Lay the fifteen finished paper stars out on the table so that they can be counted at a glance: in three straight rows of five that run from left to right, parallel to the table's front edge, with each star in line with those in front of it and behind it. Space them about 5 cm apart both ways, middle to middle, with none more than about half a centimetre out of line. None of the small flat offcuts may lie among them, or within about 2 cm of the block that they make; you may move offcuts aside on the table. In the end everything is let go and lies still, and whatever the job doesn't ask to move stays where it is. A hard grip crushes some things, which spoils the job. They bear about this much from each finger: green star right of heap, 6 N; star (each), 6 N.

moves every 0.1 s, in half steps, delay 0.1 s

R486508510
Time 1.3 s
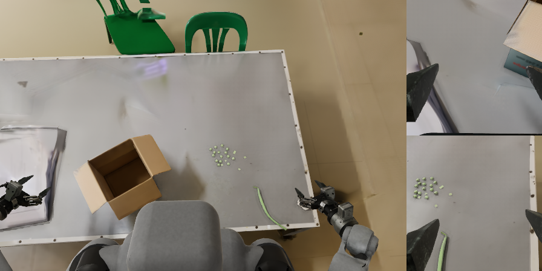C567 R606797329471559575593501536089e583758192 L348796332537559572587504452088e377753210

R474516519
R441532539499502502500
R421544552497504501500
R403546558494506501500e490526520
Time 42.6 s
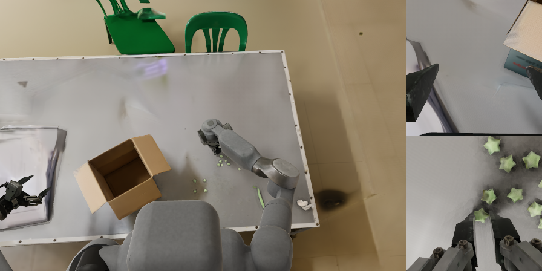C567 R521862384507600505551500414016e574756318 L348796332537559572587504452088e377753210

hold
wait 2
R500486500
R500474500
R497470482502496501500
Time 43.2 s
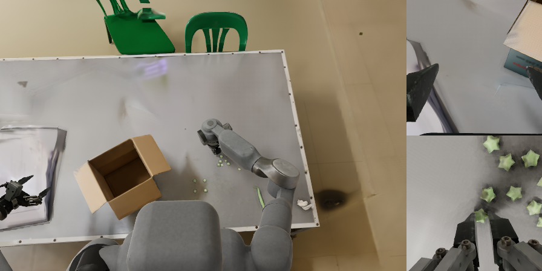C567 R521861384507600504551500414015e574756317 L348796332537559572587504452088e377753210

R495472462502490501500
R488484413500478500500
R483492376498470499500
R478500354498468499500
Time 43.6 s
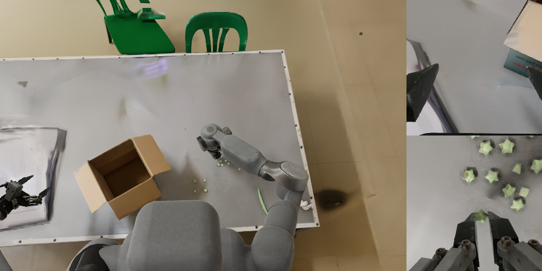C567 R518856370506600506562501421015e583755313 L348796332537559572587504452088e377753210

R475502358500468500500
R475506355497466501500
R478508354497466501500
R480510365498470499500
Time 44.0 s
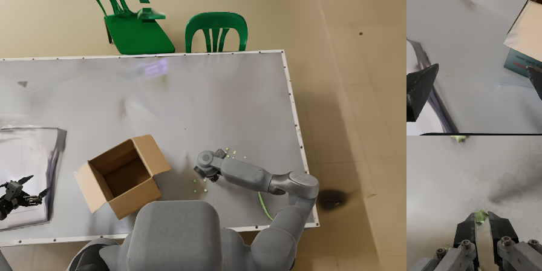C567 R514857346504600508576502435015e590757307 L348796332537559572587504452088e377753210

R482512373498472499500
R487512407498480499500
R494512437496486500500
R501508472498494499500
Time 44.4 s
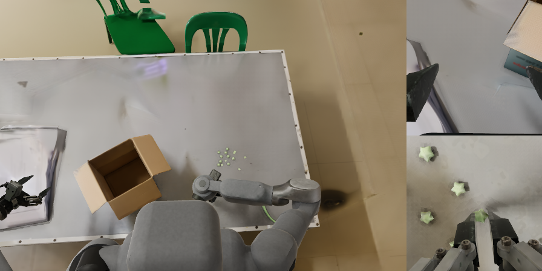C567 R510859324503600508587501450015e593758304 L348796332537559572587504452088e377753210

R504504490e500492507
R502500497e502490508
hold
hold
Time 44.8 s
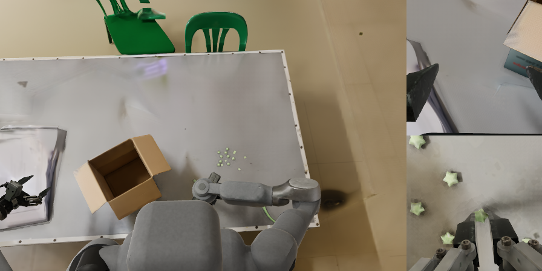C567 R510860323503600508587501451015e593758304 L348796332537559572587504452088e377753210

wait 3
R501508498
R501516498
R501516498
R500512500e496490514
R499506502e498488515
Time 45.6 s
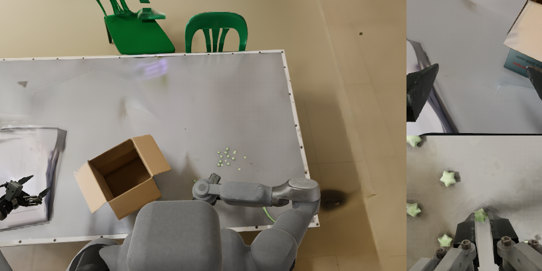C567 R510862322503600507587501450015e592758304 L348796332537559572587504452088e377753210

R501502506
hold
hold
hold
R499500502500500500514
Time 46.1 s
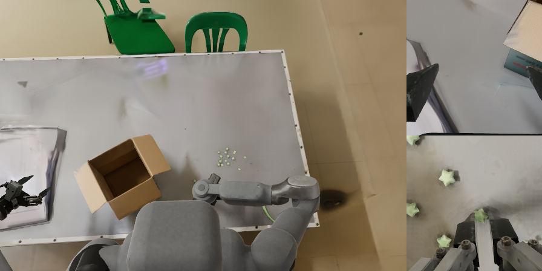C567 R510862323504600508587501451015e592757306 L348796332537559572587504452088e377753210

R499500502500500500514
R499486502500500500510
R500474500e504476517
R506468520500494500500e510464522
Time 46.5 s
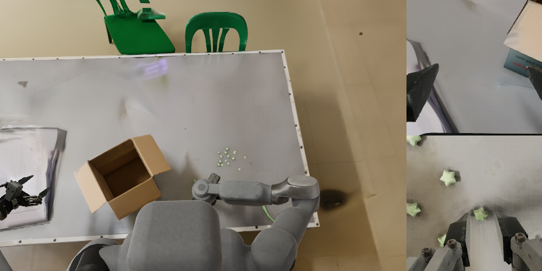C567 R510860322503600507587500450028e593755307 L348796332537559572587504452088e377753210

R515470540502488501500
R529474575502480501500
R538480599500474500500
R546484623503474499500
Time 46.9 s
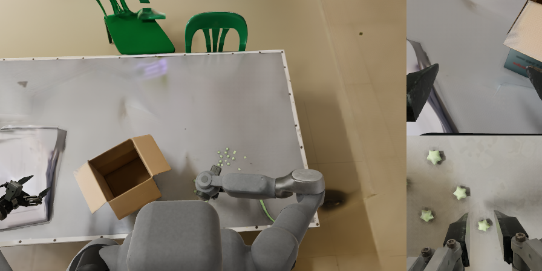C567 R513856331502600506593501462028e595749310 L348796332537559572587504452088e377753210

R546488623503472499500
R548494619504472498500
R548496617504472498500
R545502606501474498500
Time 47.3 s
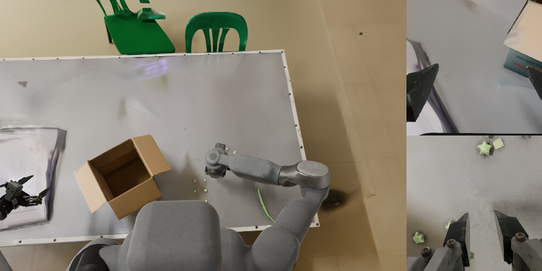C567 R522854357500600508599501487028e596741314 L348796332537559572587504452088e377753210

R540504598501476498500e489492514
R531508571501484498500e489498510
R516510546502492501500
R506506520
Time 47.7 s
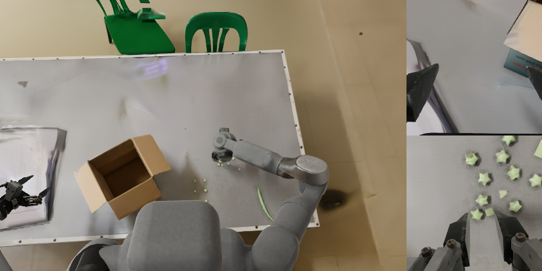C567 R527855371499600508600501499028e594739316 L348796332537559572587504452088e377753210

R504502505
hold
hold
R500512500
R500526500
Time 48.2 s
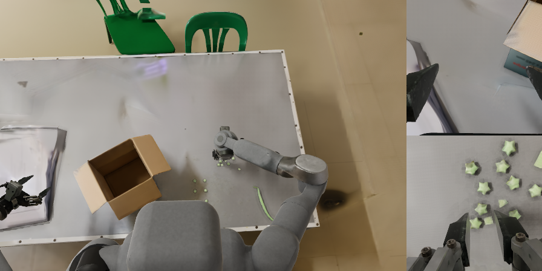C567 R528856373499600509600501501028e593739317 L348796332537559572587504452088e377753210

R502532497498502499495
R503528495498502499495
R501516498500500500495e491490511
R499512497500500500495e492484514
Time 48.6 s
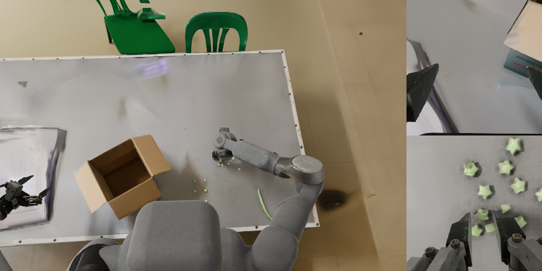C567 R528861372499600508600501500024e592741317 L348796332537559572587504452088e377753210

R503504502501500498495
R502502501500500500495
R500502500500500500495
R502502501500502500495
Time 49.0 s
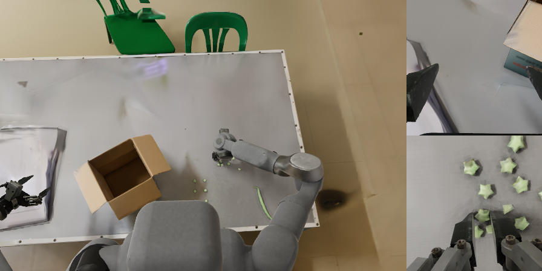C567 R528862372499600509600501501018e591739319 L348796332537559572587504452088e377753210

Re495488508
Re496486510
hold
hold
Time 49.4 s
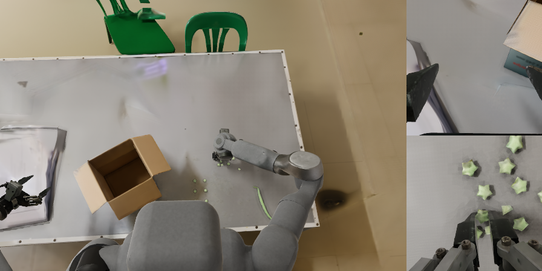C567 R528862372499600509600501500015e590738320 L348796332537559572587504452088e377753210

hold
R498488499
R498474499
R499470490500506500500
R497472482500514500500
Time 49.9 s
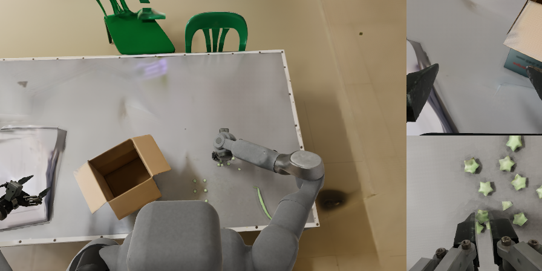C567 R528859371499600508600501498015e591737319 L348796332537559572587504452088e377753210

R488482459500530500500
R479488442500542500500
R474500428499544502500
R477504427499544502500
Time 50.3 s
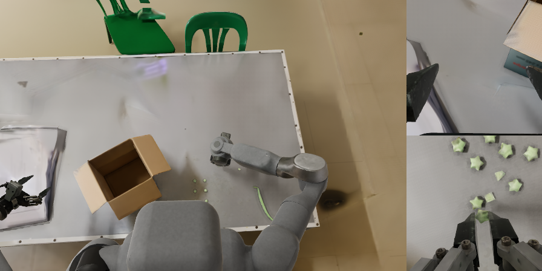C567 R526856364502600509597500474015e593738317 L348796332537559572587504452088e377753210

R481508432499540502500
R481510436499536502500e505546470
R486512454497526501500e502542473
R488516467496516502500
